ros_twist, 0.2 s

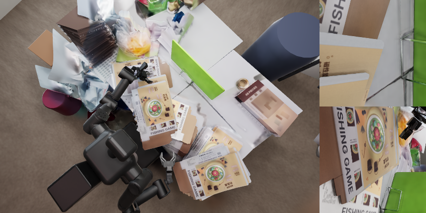R 219 -241 153, 59 74 -32, 78 -63 -1, 87. L 543 348 113, 54 -53 -66, -41 -85 34, 91. Camera 253 -105 1484, 13 14 -98, 75 -66 0

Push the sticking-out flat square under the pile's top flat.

right_twist: {linear: {x: -0.144, y: 0.178, z: -0.103}, angular: {x: 0.16, y: -0.19, z: 0.49}}
right_gripper: {position: 0.081}
left_twist: {linear: {x: 0.057, y: -0.029, z: -0.099}, angular: {x: -0.07, y: 0.11, z: 0.00}}
left_gripper: {position: 0.091}
